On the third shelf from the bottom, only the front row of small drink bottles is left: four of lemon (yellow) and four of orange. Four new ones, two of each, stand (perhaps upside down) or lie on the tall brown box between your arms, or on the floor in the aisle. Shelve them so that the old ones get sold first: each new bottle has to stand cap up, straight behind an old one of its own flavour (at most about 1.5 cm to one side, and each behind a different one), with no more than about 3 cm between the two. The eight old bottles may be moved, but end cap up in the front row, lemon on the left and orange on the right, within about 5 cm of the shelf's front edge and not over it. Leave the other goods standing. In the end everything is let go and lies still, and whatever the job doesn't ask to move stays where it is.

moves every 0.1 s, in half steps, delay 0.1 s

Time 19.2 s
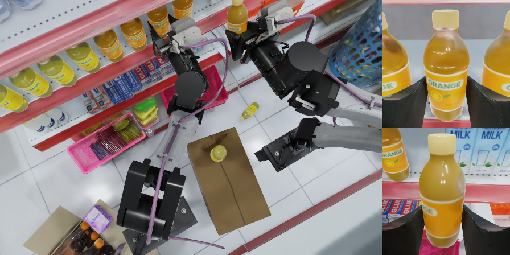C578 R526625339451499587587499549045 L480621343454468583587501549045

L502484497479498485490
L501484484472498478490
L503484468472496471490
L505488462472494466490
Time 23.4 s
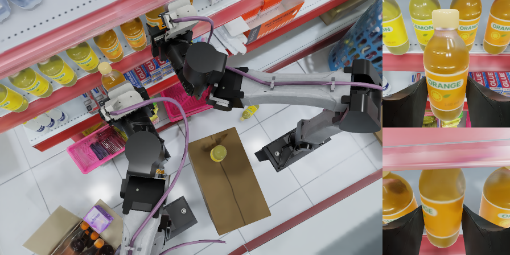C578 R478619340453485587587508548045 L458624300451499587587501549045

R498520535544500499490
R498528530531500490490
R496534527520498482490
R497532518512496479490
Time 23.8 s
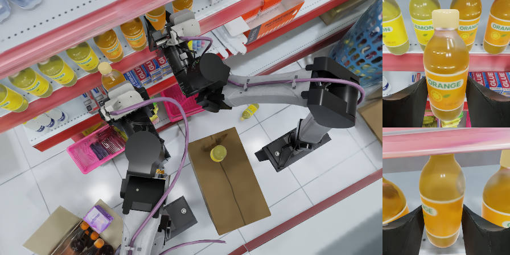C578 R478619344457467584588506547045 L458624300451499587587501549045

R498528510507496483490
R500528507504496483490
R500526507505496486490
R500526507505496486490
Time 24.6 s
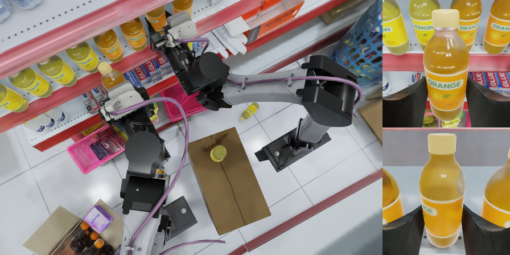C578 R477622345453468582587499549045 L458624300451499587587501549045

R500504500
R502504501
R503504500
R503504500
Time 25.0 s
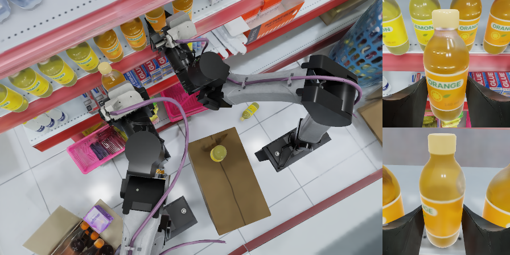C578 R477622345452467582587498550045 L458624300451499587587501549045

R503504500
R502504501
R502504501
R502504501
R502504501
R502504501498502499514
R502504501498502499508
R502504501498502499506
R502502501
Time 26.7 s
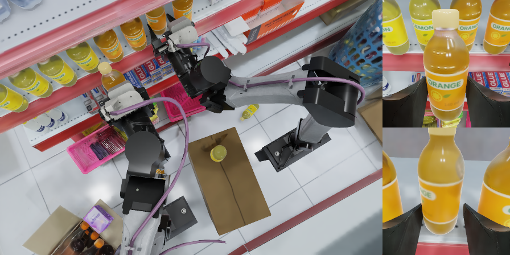C578 R480625341453471583587497549052 L458624300451499587587501549045

R524476451
R516484474
R509488484
R498488496500498503474
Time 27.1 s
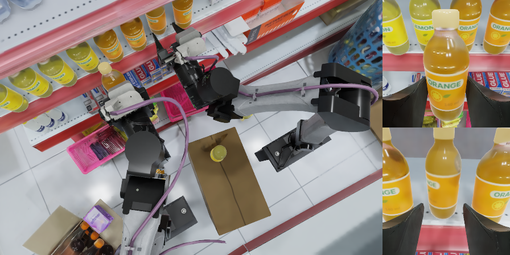C578 R483624336454471584588497548046 L458624300451499587587501549045

R490486508500498503474
R481486521499498504486
R474484533501496506500
R466482545501496508500
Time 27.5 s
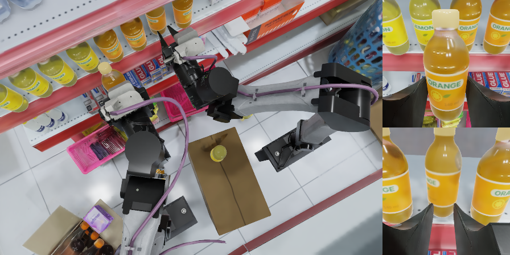C578 R482623338454472584588497547026 L458624300451499587587501549045

R460494550501496506500
R461496546
R465496539
R473496525500494503500
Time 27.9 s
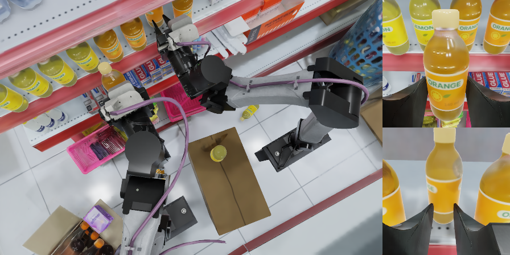C578 R479623344454471584588498547026 L458624300451499587587501549045

R477496516500494503500
R480496511500494503500
R482496509502496504500
R482494509
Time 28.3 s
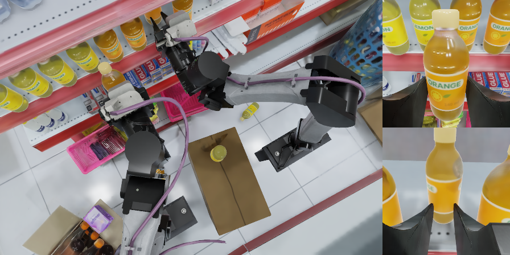C578 R478623345454471584588498547026 L458624300451499587587501549045

R482496509
R487496505
R492496501
R496496499
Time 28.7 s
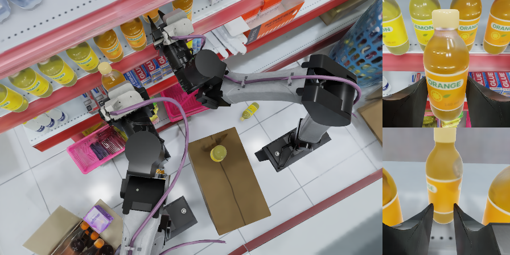C578 R476623346453471583587498548026 L458624300451499587587501549045

R497496500
R498496499
hold
hold
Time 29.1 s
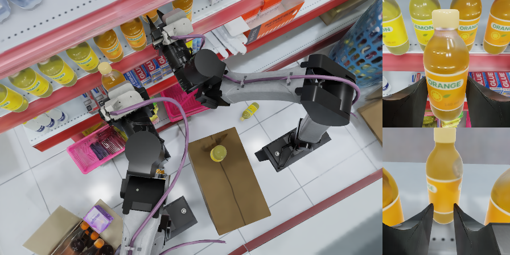C578 R476623346453470583587498549026 L458624300451499587587501549045

hold
R508498486
R517498473
R537502436
R560508403
R582528394492504494500
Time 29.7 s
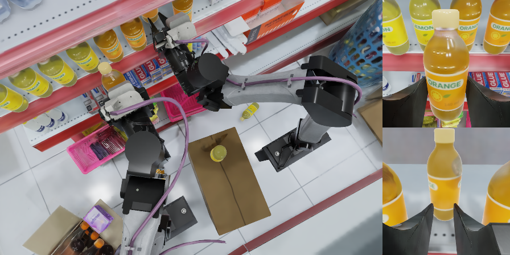C578 R478623339452469582586500551026 L458624300451499587587501549045

R597550409485508494500
R610604455474516492500 L513500509
R612644486467518492500 L525500517
R615664507460520494540 L558502543497500498490
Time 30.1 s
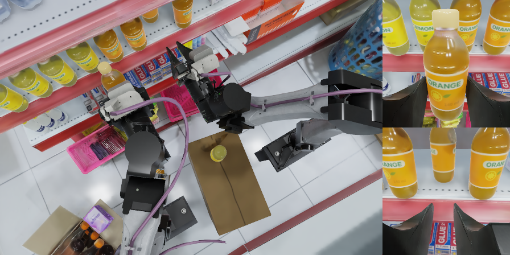C578 R494639328453481586587501548035 L460624301451499587587501549045

R616664512461522500540 L587504563
R619656517461524504528 L597492570
R624654528462526505507 L589480562504494498490
R627654535461528507500 L559476541505490496490
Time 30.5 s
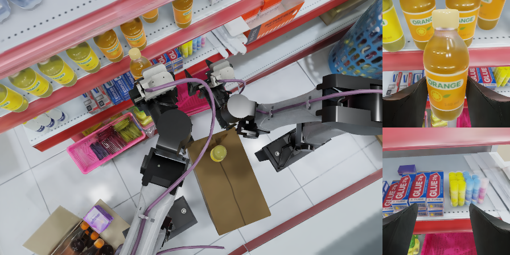C578 R508662331459497591591506541071 L475627312455502589589503545045

R625654534461528507500 L539478527505488496490
R621662533457530502500 L518478513505490496490
R619666529454530500500 L508478506505492496490
R614662526452530503500 L505478503504494498490
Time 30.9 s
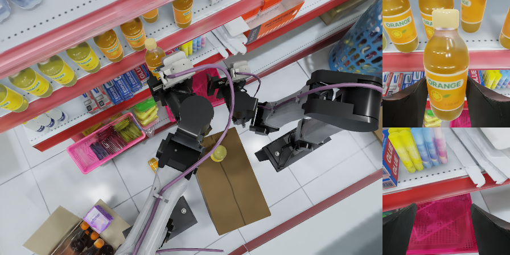C578 R526687338474518595596512524072 L480627315452502587587503548045

R612662522448532505500 L507478505504496498490
R611666516443534504500 L508480506
R608666509439536506500 L510482507
R603666499437538507500 L507488505
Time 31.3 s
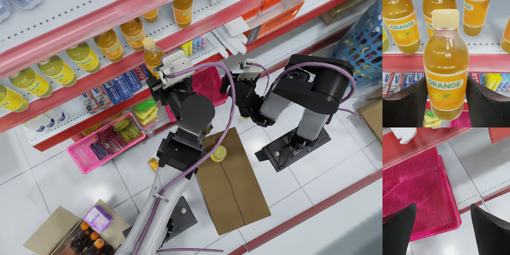C578 R545714344493546589599514500072 L480625315450501587587502550045

R593660496437542510500 L503496502
R588656489439544514500
R591654481439546514500
R595654469440548512500
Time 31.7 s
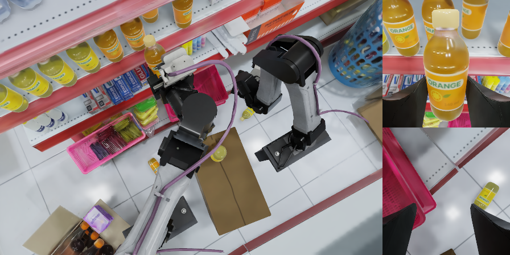C578 R561742345512574567594513470072 L480624315450501587587501550045

R592652462442548513500
R585648459448548512500
R581644454450546512500
R563624459460538511500
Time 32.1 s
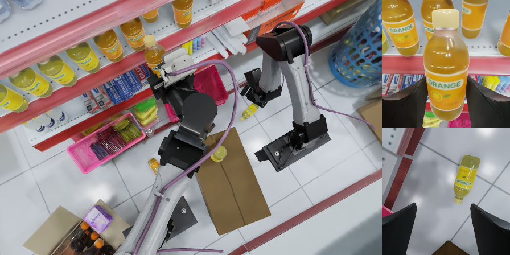C578 R577772341521592533579504438072 L480624315450501587587501550045

R551604465469530510500
R532570471478520507500
R524548473485512504500
R514522476490506500500
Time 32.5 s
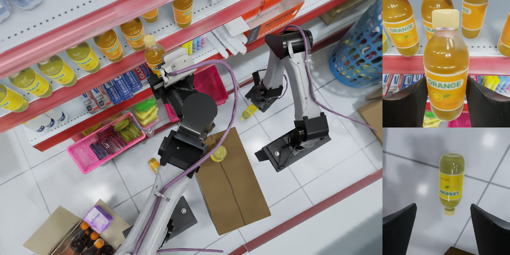C578 R581784341519595523571503429072 L480624315450501587587501550045

R513508470491502496500
R512500469492500494500
R515500469492500494500
R513500470492500494500
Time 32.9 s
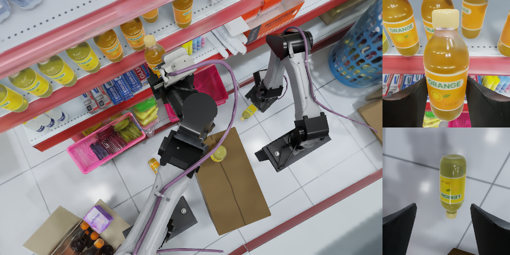C578 R581785341517596522570504429072 L480624315450501587587501550045

R513500470493500493500
R514500473493500493500
R513498475493500493500
R511498481495500494500
R508498489
R504498498
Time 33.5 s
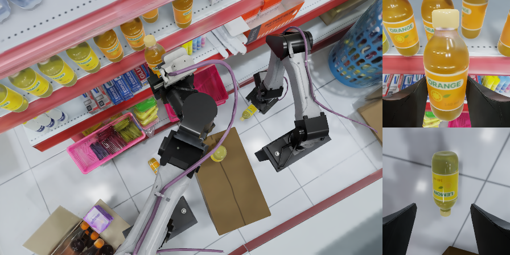C578 R583785338520596519570500428072 L480624315450501587587501550045

hold
hold
hold
hold
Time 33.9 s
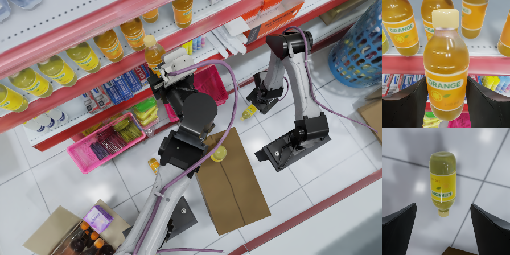C578 R583785338521596519570499428072 L480624315450501587587501550045

L512500511
L523500523
L532502556497500500490
L532504583496498499490
L508496591
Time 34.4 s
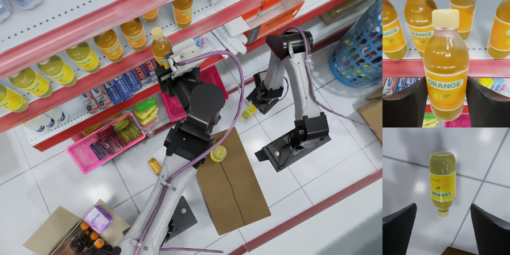C578 R583785338521596519570499428072 L487624325451502587587503549045

L484490582497498498490
R489512495 L462474569504498501490
R480522486 L459460562513500502490
R471552475 L470470547525502513490
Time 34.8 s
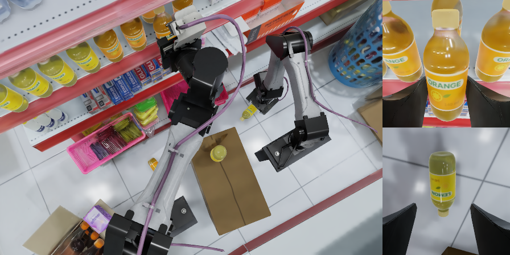C578 R583786336521596518570499428072 L483621336449501586586500551045

R463578472503500500500 L478486538533504523490
R472584488506502499500 L482516526529502535490
R484578501507504500500 L480518518529500539490
R493562517507506500500 L484528513514500536490
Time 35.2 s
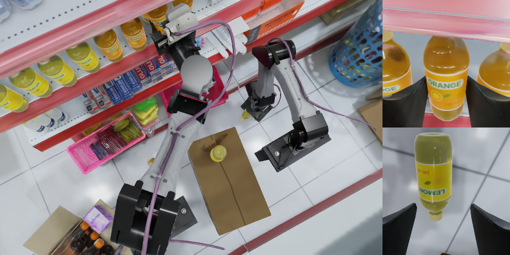C578 R579800330521596517571497429072 L480617342449471581586490550045

R493550520506504502500 L486538512500500532490
R495530518506502502500 L491538509493502524490
R496518512 L495536507489504519490
R498510506 L497534505490504515490
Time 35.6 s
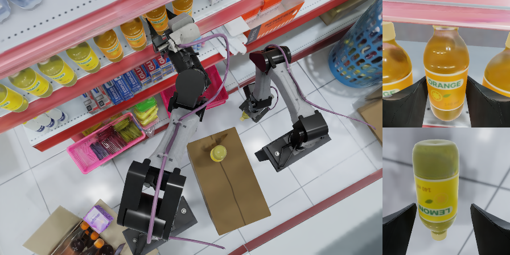C578 R579804332521596518570498429072 L479618343451466580586495551045

R497508508 L498528503491504513490
R496506509 L496528502492502511490
R496508509 L496528502490502510490
R497506508 L496524502493502507490
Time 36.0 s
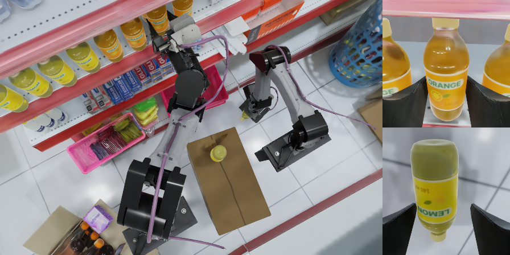C578 R578804332521596518570498429072 L479620343452466581586498550045

R499504504 L499514502497502505490
R498500503 L499508502
R498500503 L500506500
L499506502
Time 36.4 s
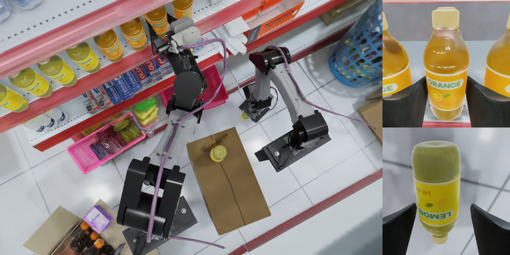C578 R578805332521596519570499428072 L479621343454465582587501549045

L498506499
L498506499
L497506500
L497506500
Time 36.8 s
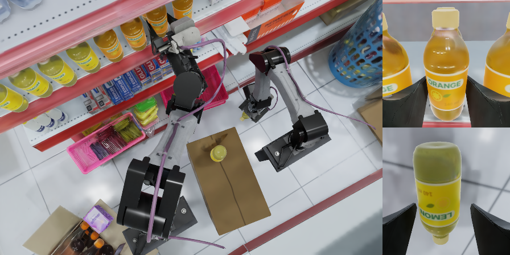C578 R578805333521596519570499428072 L479621343454465582587501549045

L497506500
L497506500
L499506502
L500506500
R500500500500500500460 L497506500498498499514
R500500500500500500460 L497506500498498499514
R500500500500500500460 L500504500498498499512
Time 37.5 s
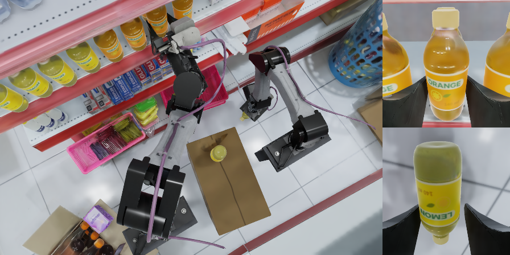C578 R578805333521596519570499428047 L479621343454465582587501549057

R501500498500500500460
R501500498500500500460
R501500498500500500460
R501484498 L508502486
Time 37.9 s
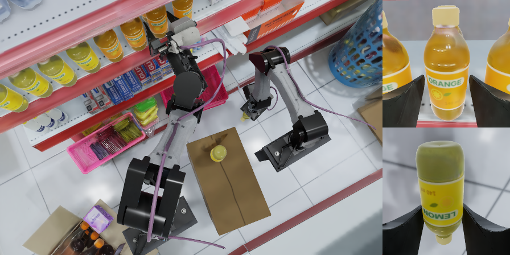C578 R578805333521596519570499428047 L478621343454466582587501550058

R501470498 L517500473
R500432497497500500490 L533498442
R495396507499498502490 L548484417
R473358518495486511490 L560476400502514521500
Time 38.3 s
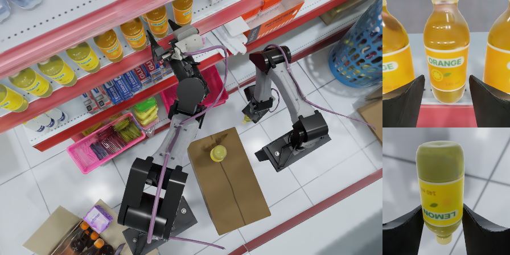C578 R580798327522596515570495428047 L483627338454468583587503549058

R455340515487476518490 L560478396500526542500
R444332493481466528490 L562498407497544571500
R439332475477460533490 L572508421498560591500
R439332458476456537490 L585512423505572601510
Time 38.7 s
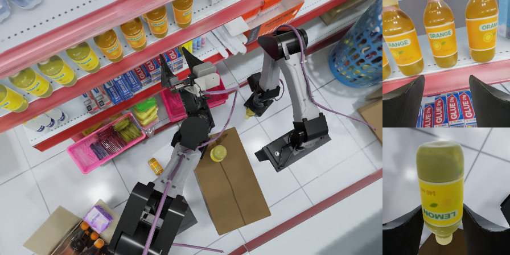C578 R574772327513599508577495437047 L490631322478464591590528533058

R436332453480454540490 L590510419512578606510
R431334452485452543490 L598514412519582606506
R428334452485452546490 L605516402525586608500
R427334454488452548490 L612524395532590605500
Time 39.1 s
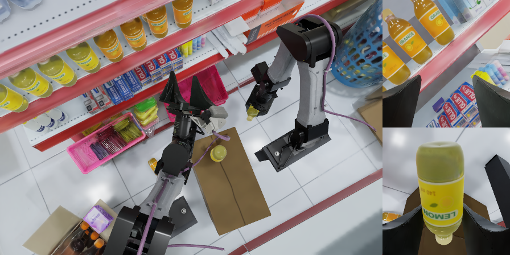C578 R567744318498600495590499455047 L499638310530467590571570502067

R422334458492452550490 L618532387537592601500
R419334463498450552490 L613532391538588585500
R417332469501450554490 L600528394540582572500
R414330477504450554490 L576514416535566551500
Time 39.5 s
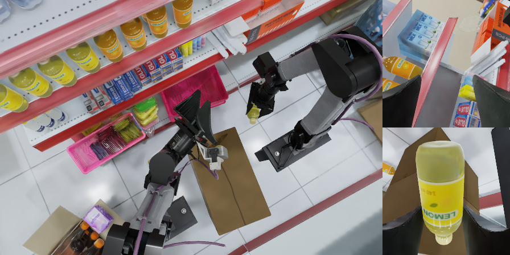C578 R559718308484597484597512477047 L513645297575482564532594490067

R410324486509448557490 L556506434529552535500
R411320484512448560490 L535496454522534520500
R414316477511448561490 L521492470515520510500
R420314468513446562490 L510492482508512506500
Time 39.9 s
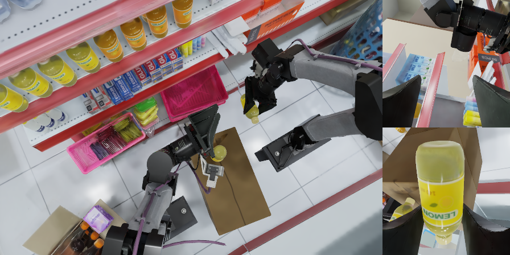C578 R548688303468592479594534505047 L520647290588487545517598495067

R424312462511446564490 L505492489505506503500
R428312460513446565490 L503490492506504502500
R432314458513446565490 L502486494507504500500
R440336460513454562490 L502486494507502500500
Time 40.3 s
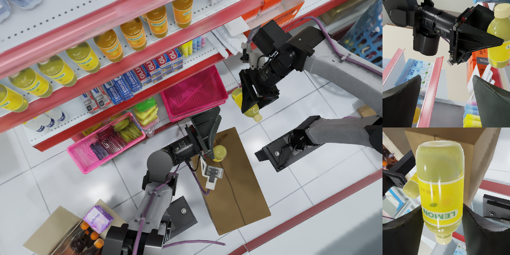C578 R541666299455586474582551527047 L520647289589488544516599495067

R448356463512460557490 L501490496
R463388469507470546490 L500492497
R472410473504478537490
R480436479502484528490
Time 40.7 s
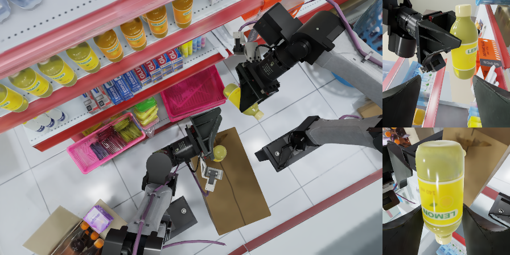C578 R535651296446579471567561542047 L520646288589487543516599497067

R484450481500488524490
R487458484498490520490
R490458483498492520490
R489458485498492520490
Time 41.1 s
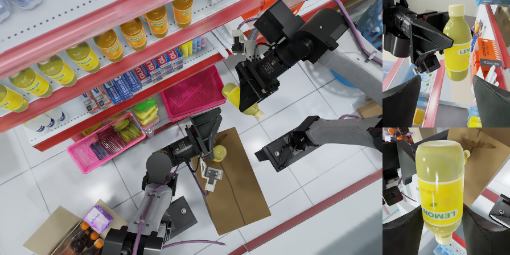C578 R535650295445578471566562543047 L520646288589487543516599497067

R489460485496492519490
R490464486497494518490
R494474488498496513490
R497484491499498509490
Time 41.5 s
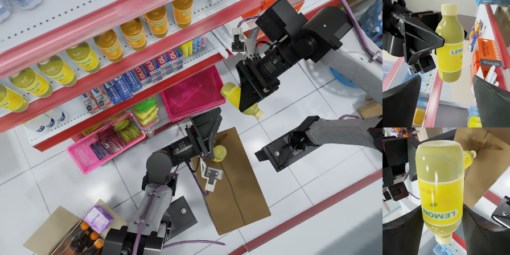C578 R534646294441574469560566544047 L520646288589487543516599497067

R498492496
hold
hold
hold
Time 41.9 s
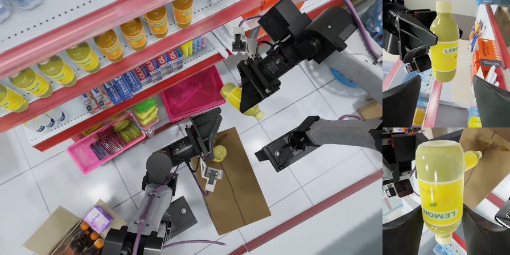C578 R533645293439573468558568544047 L520646288589487543516599497067

hold
L509496509499498502500
L516492519499496502500
L533482537503492502500
L543470554506490502500
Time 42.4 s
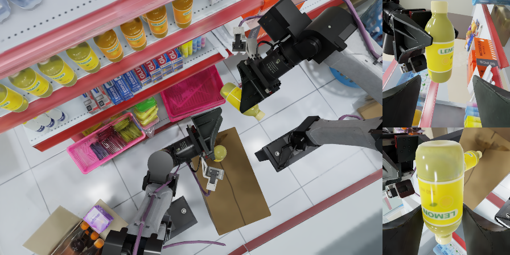C578 R533645293439573468558568544047 L522646289589489543515599495067

L545474565506490502500
L541484567503490500500
L532490556502492501500
L526496547
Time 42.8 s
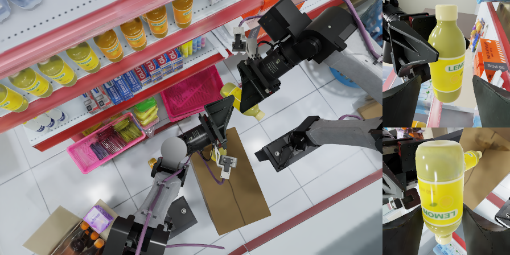C578 R533645293439573468558568544047 L529644297588489545514599498067

L517494531
L511498522
L507498515
L507498515
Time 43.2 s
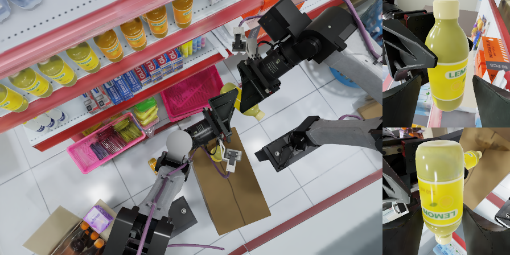C578 R533645293439573468558568545047 L530643300588489547514599499067

L508498513
L508498513
L506500509
L504500505
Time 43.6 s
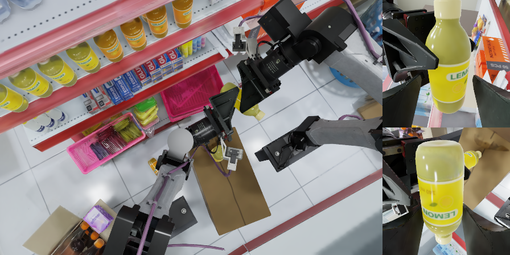C578 R533645293440573468558568545047 L531643301588489547514599498067

L500500503
hold
L500500500500500500460
L500500500500500500460
